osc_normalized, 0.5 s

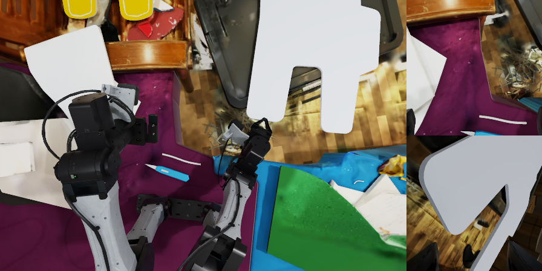R 323 -218 72, 74 -28 -61, 57 -21 79, 56. L 283 138 317, 48 1 -88, 1 -100 -1, 98. Camera 215 -71 916, 7 5 -100, 11 -99 -5

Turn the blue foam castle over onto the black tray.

[0.003, 0.003, 0.003, -0.006, 0.000, 0.000, -0.15, 0.000, 0.000, 0.000, 0.000, 0.000, 0.000, -1.00]
